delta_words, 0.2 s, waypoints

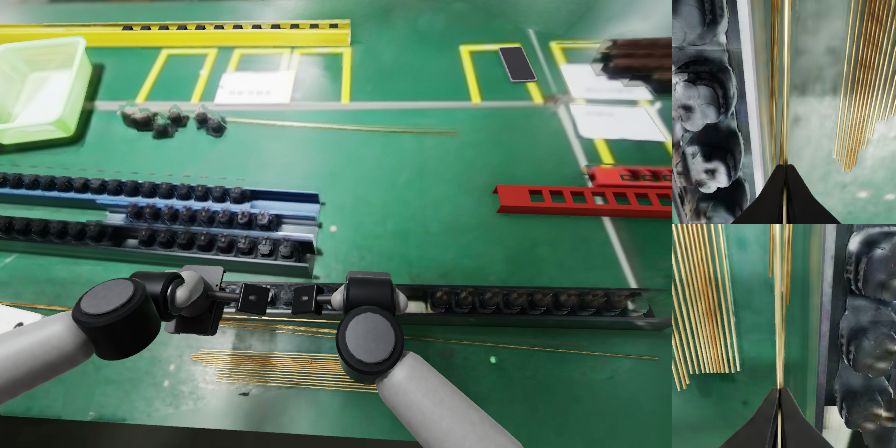R 24 569 151, 1 100 -1, 7 1 100, 1. L -231 567 166, 0 100 1, -6 1 -100, 1. Camera 662, -4 86 51, 100 5 0

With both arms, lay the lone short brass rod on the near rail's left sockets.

R left 17 up 5 away 37 tipaway 1 ccw 1 tipleft 1 close 1 L left 13 up 5 away 32 tipaway 0 close 1
